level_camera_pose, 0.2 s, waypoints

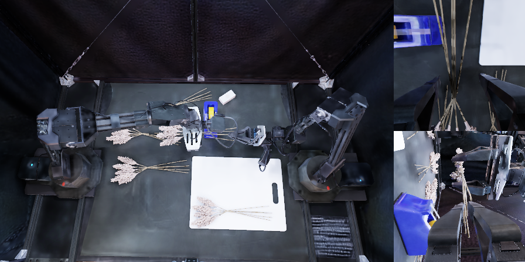R 124 849 295, -100 -7 0, 7 -100 -7, 4. L -7 856 292, 21 98 2, 2 2 -100, 51. Camera 971, 0 94 34, 100 0 0
R531712324400493500507400493004 L498714323521598502502502400051

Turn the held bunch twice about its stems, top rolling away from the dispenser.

R532713323400494500506401489000 L499713323522597501501500400009
